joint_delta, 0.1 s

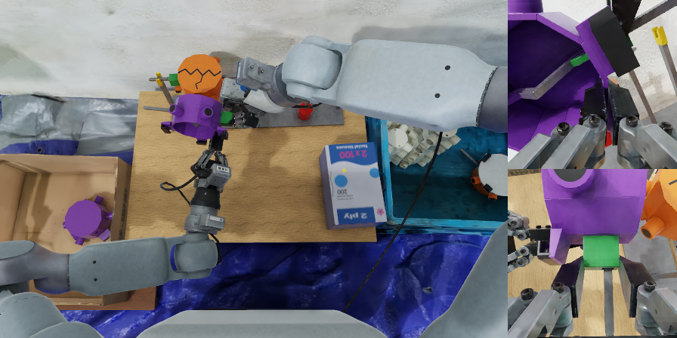R joints 54 66 -100 97 89 -25 -21, 487 64 433, 12 50 -86, 99 -14 5, 29. L joints 30 -42 65 -113 -21 3 -75, 473 96 400, 99 -14 5, -10 -88 -46, 4. Camera 143 1 1184, 28 1 -96, 0 -100 -2

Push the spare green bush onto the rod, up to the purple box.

R501502500497502500499514 L500500500499500501501496
